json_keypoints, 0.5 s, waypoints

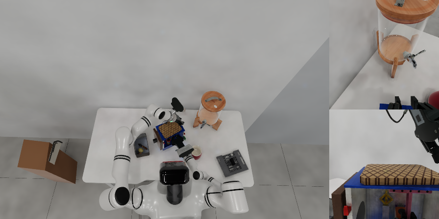R 432 -34 124, 88 39 -27, 41 -91 0, 9. L 486 -80 235, 25 -46 -85, -87 -48 0, 25. Camera -93 44 1396, 50 -1 -87, -3 -100 0
{"right": {"points": [326.1, -81.1, 156.0, 425.7, -20.8, 123.9, 437.6, -47.4, 124.0]}, "left": {"points": [455.5, -24.5, 337.3, 466.0, -90.4, 235.1, 505.4, -68.6, 235.0]}}

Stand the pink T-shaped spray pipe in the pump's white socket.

{"right": {"points": [327.7, -79.6, 143.2, 429.6, -22.3, 114.3, 437.8, -40.5, 114.3]}, "left": {"points": [455.7, -24.5, 337.3, 465.5, -90.7, 235.1, 505.9, -68.3, 234.9]}}
